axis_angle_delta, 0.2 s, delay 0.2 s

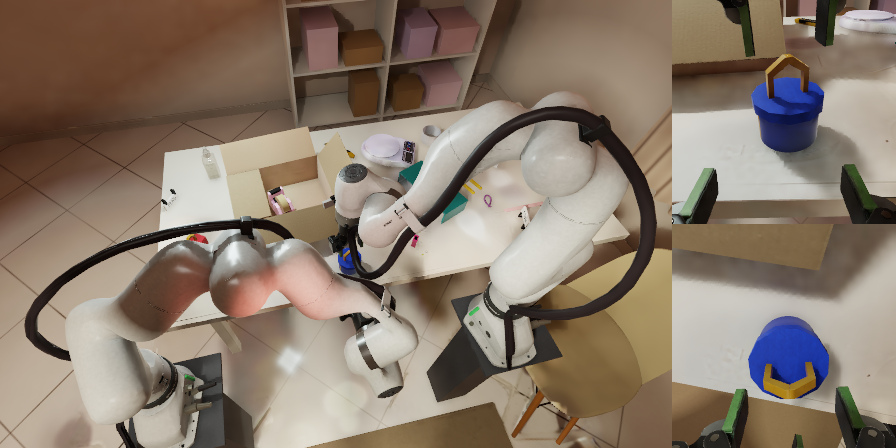R 277 -98 111, 0 -1 -100, 26 -96 1, 63. L 175 -88 45, 97 0 -24, 0 -100 0, 86. Camera -306 84 1084, 57 -13 -81, -23 -97 0

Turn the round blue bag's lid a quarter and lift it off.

right position: 0.1 0.0 0.1; rotation: 0.24 -0.83 -0.50 0.3; gripper: 6.3
left position: 3.8 -0.8 -1.6; rotation: 0.12 -0.99 0.03 3.9; gripper: 8.6
